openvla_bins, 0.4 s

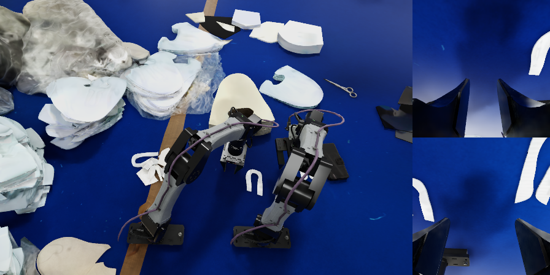R 332 109 975, -1 41 91, 100 -1 1, 86. L 96 126 1002, -4 58 82, 96 24 -12, 37. Camera 969, -1 -54 -84

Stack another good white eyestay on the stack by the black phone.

55 143 134 108 129 130 255 49 112 139 126 160 175 111
